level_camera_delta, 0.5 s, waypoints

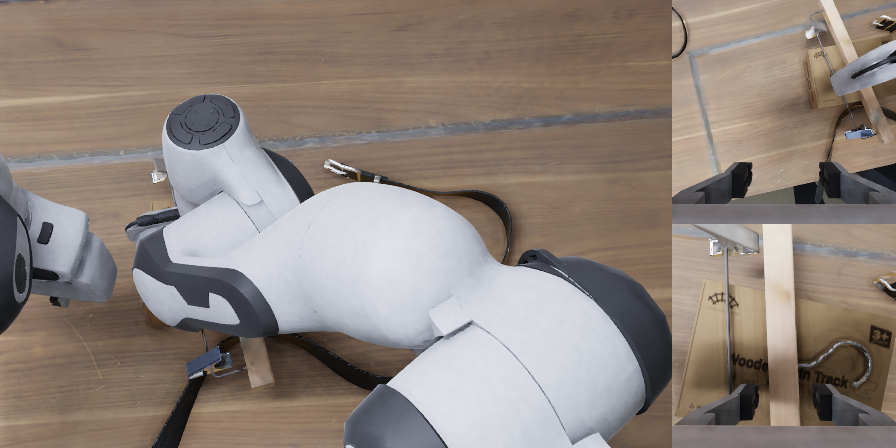R -121 1062 521, 0 100 1, 97 0 23, 46. L -311 935 418, 0 100 0, 99 0 -15, 58. Camera 1149, 0 88 47, 100 0 0

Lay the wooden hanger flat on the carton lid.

R555417485499500500499 L500500500500500500502
